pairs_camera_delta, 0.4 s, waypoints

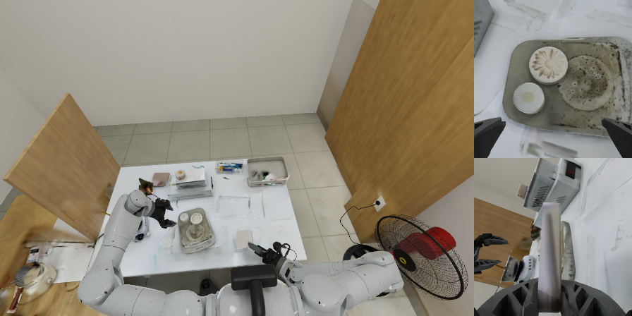R 65 424 1065, -77 -34 54, 36 47 81, 15. L -325 297 1115, 45 43 79, 38 70 -60, 77. Camera 1201, -1 -65 -76

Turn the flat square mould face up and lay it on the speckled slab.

R: position x=-47 y=-12 z=+7 rotation rx=+6.8 ry=+2.9 rz=-9.6 grip=-15 | L: position x=+0 y=+0 z=+0 grip=+1
